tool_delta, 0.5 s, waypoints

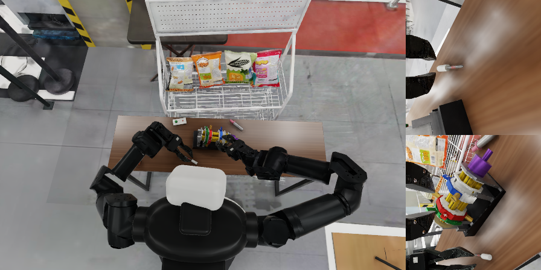R 79 1146 399, -50 65 57, -75 1 -66, 31. L -78 1266 339, 59 70 -41, 59 -3 81, 20. Camera 1327, -1 94 35, 100 1 0

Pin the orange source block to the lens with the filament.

R528618529486549479499 L518466421502512556501
